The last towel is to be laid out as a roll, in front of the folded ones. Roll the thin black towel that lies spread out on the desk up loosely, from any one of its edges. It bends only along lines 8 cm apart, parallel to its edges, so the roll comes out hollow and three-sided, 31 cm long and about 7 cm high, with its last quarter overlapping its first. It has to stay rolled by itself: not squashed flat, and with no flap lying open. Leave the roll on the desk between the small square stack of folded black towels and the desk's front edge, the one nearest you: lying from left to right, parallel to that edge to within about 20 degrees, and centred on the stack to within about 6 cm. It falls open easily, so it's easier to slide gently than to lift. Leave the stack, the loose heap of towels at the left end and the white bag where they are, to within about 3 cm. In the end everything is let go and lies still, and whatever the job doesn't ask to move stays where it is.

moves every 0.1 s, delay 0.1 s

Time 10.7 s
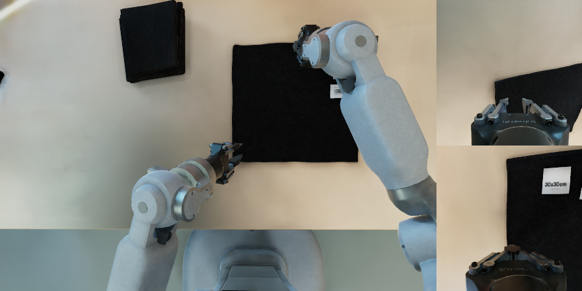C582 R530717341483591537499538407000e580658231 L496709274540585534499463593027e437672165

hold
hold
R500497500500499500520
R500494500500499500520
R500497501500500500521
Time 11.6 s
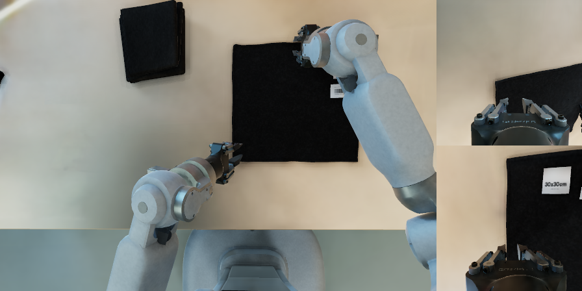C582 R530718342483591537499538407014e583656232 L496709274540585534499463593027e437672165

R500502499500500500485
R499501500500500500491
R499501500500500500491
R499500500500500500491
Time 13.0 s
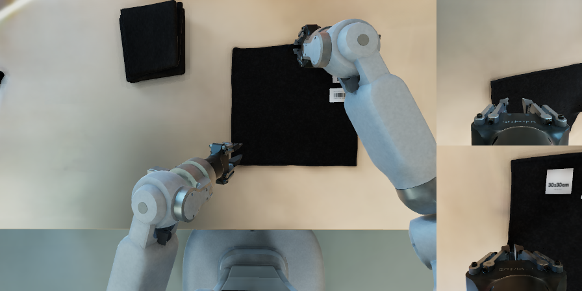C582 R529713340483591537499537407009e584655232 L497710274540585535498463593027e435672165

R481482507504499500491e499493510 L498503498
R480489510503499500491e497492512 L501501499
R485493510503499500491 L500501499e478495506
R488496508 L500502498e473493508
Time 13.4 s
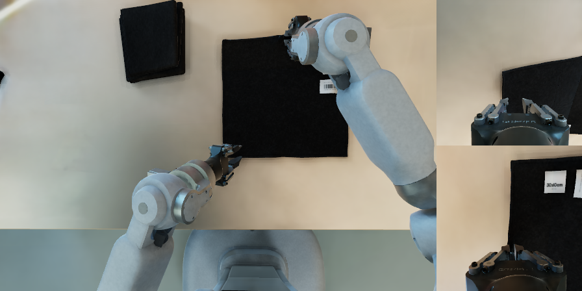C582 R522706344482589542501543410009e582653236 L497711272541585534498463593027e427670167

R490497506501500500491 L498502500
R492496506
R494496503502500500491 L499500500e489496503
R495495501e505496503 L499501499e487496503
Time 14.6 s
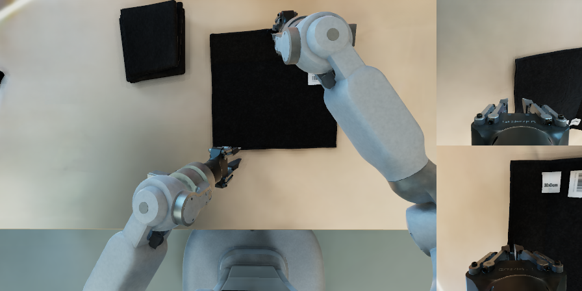C582 R516704345482588545502546411009e581651238 L496712272540585534499463593027e418667169

hold
hold
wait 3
L502501507
L504503512
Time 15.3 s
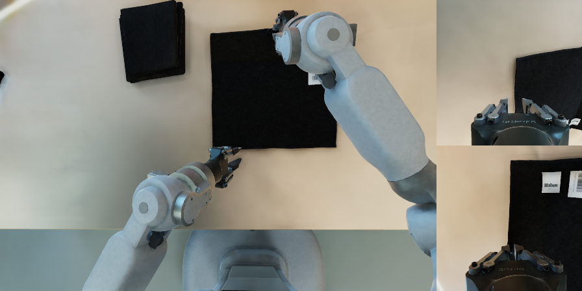C582 R516703345482588545502546411009e581651238 L496712273540585535499463593027e418667170

L503504509
L502508503500501500500
L501510502e496499503
L501510501e495499504
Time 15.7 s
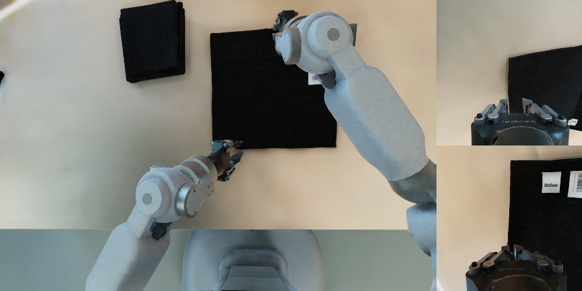C582 R516703345482588545502546411009e581651238 L497714276541584535499462593027e419668173

L499509501
L500509501499501500500
L500507500
L500507501500500500486
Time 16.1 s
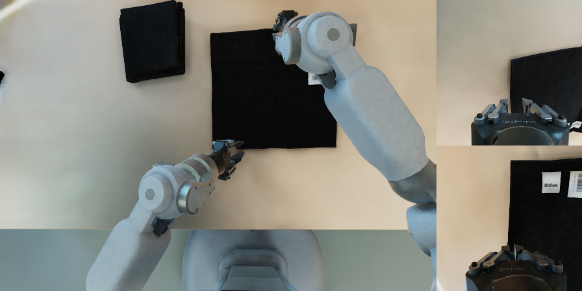C582 R516703345482588545502546411009e581651238 L497717276541585534500463593027e418668173

L500507500500500500486
L500506498499500500478
L501503498499500500485
L501502498500500500492
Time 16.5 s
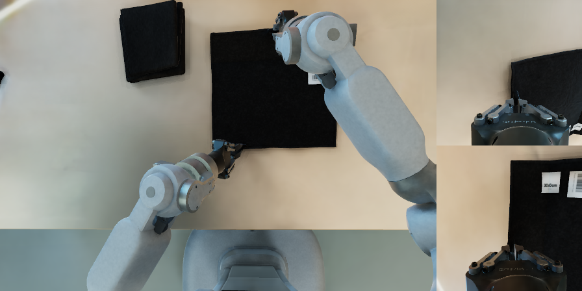C582 R516703345482588545502546411009e581651238 L497718277541585534500462593009e418668173

L501502498500500500493
L500501498499500500493
L500501499
hold
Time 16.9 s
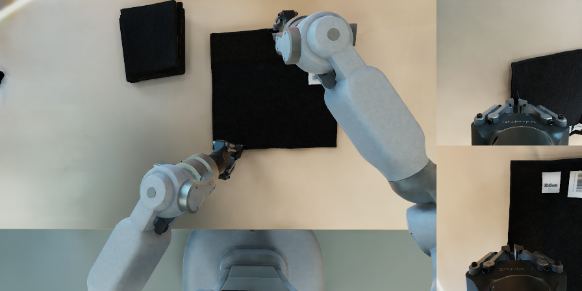C582 R516703345482588545502546411009e581651238 L497718276541585534500463593009e418668173

hold
hold
R500493487501500501491
R500487473503500501491
R499487471503500500491
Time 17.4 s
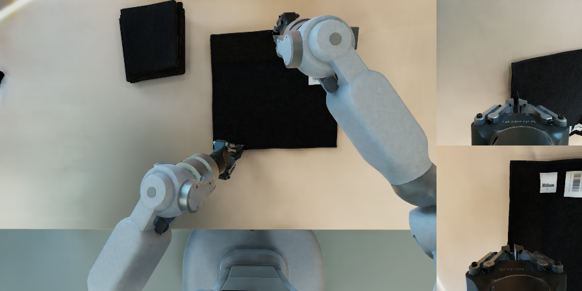C582 R517700341482587547501547412009e584652235 L497719276541585534500463593009e418668173

R498482466505499500491
R498476461507499500491
R498480460506499501491e511516468
R497484463505498501491e504519467
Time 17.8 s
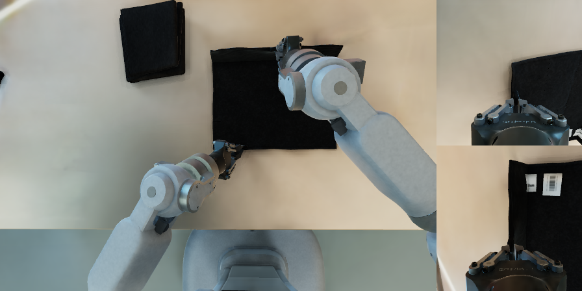C582 R517692327483583554501555416009e592656226 L497719276541585534500463593009e418668173

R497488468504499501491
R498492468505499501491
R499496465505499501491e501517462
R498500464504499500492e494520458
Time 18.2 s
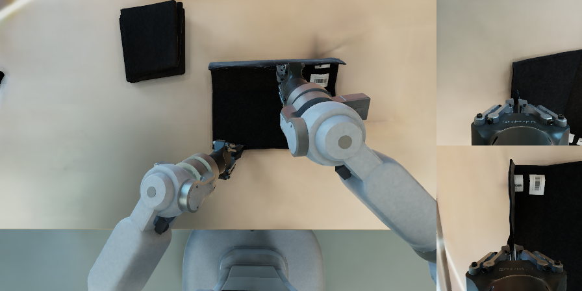C582 R518689314483578560501561421000e594662213 L497719276541585534500463593000e418668173

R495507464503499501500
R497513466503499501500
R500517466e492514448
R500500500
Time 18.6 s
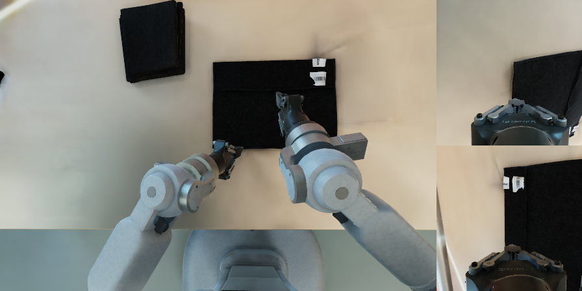C582 R517691303483575563501564423000e593666200 L497719276541585534500463593000e418668173

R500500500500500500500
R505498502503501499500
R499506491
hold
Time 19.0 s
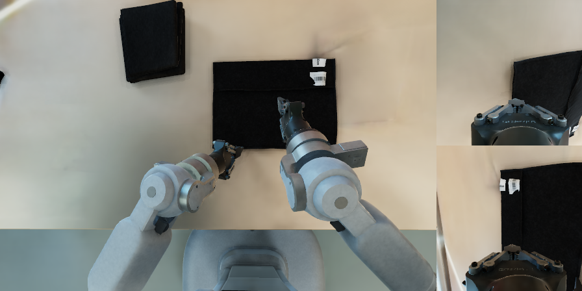C582 R518692302483575564501565424000e591668194 L497719276541585534500463593000e418668173

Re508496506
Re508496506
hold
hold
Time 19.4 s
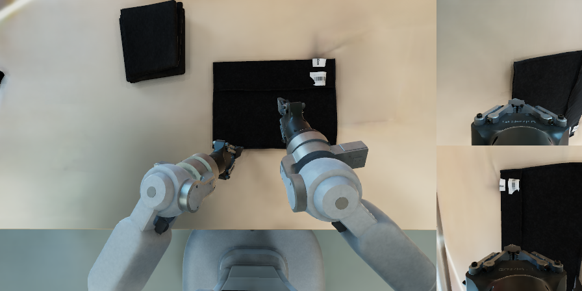C582 R518692302483575564501565424000e592668195 L497719276541585534500463593000e418668173

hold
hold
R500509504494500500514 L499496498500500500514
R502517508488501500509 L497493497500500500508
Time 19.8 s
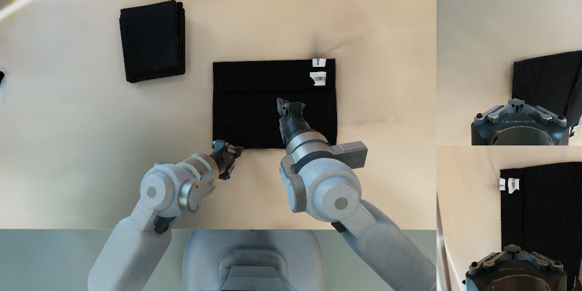C582 R517694301482578560501562421002e590668197 L497718276541585534500463593002e418668173

R504520515488501499514e477505517 L496492497501501500515
R503520515491500499509e477505511 L497494496500501500511
R501519511492501501506 L498495495500500500508
R502515508494501500500 L498496497
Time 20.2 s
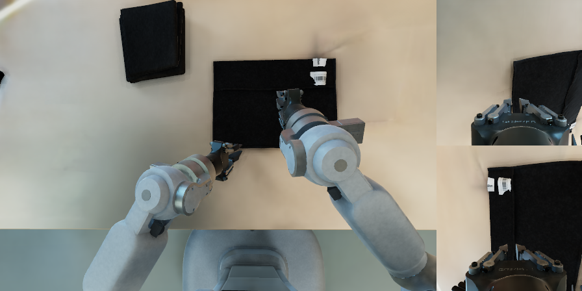C582 R518702306483586549500549413016e585669203 L496715275541585534500463593017e416667173

R502511507495500500509 L498498497500500500509
R500510505495499500509 L498499498500500500508e493497503
R502508505496500500506 L499499497499501500506e493497503
R500507504496500500500 L499499498
